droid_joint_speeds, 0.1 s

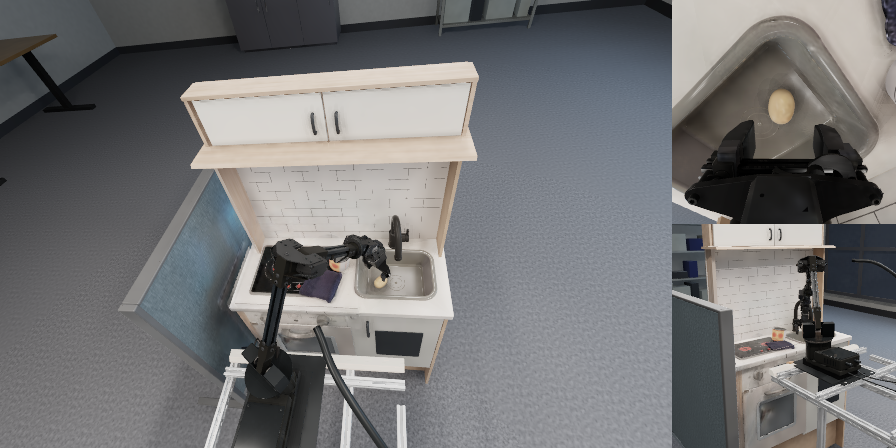R joints -33 32 6 8 38 0, 338 -217 32, 20 -11 -97, 62 79 4, 55. Camera -194 -258 829, 66 18 -73, 13 -98 -12

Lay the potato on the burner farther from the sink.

[-0.01, 0.00, -0.01, 0.00, 0.00, 0.00, 0.01]
